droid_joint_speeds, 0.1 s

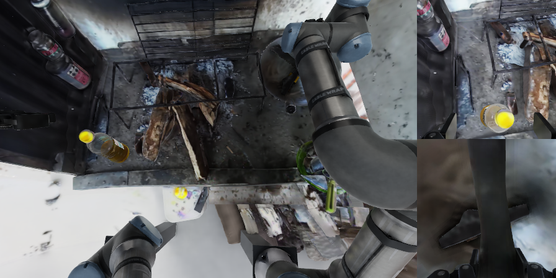R joints -90 -134 -61 -76 90 -37, 774 -410 114, 0 0 -100, 60 -80 0, 45. L joints -44 -60 -109 -82 70 45, 404 373 410, 47 -2 -88, -5 -100 0, 88. Camera 239 -52 813, 29 4 -95, 5 -100 -3

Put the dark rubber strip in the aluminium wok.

[0.00, 0.00, 0.00, 0.00, 0.00, 0.00, 0.95, 0.00, 0.00, 0.00, 0.00, 0.00, 0.00, 0.00]
